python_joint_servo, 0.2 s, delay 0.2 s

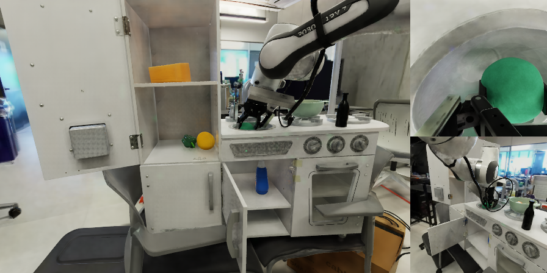R joints -23 72 45 -56 -43 133 33, 861 45 245, 33 16 -93, 27 93 25, 52. Camera 235 394 411, 93 -29 -25, -30 -95 -3
arm.servo_j([-0.400, 1.255, 0.785, -0.983, -0.746, 2.314, 0.572])
arm.gripper.move(0.052)

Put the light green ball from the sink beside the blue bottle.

arm.servo_j([-0.468, 0.835, 0.693, -1.454, -0.967, 2.422, 0.916])
arm.gripper.move(0.012)
